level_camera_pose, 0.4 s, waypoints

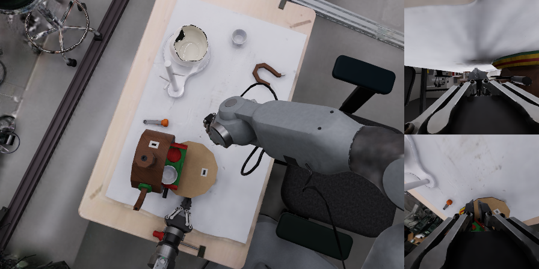R 29 901 124, -19 98 1, 61 12 -78, 13. L -33 1001 -67, 34 47 82, -92 0 38, 0. Camera 1037, 1 99 13, 100 -1 0
R507725281481598501561512422013 L492750233534547582408500538000

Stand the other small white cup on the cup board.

R509733315479597513565524428014 L492750233534546582408500538000
